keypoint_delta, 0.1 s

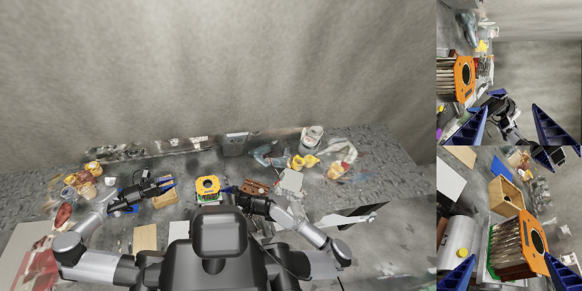R 6 981 436, -91 32 25, -10 -78 61, 83. L -225 881 485, 91 0 42, 0 -100 0, 56. Camera 1155, -1 78 62, 100 1 0

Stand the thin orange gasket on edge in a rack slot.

R479496515537541504488524476 L500500500
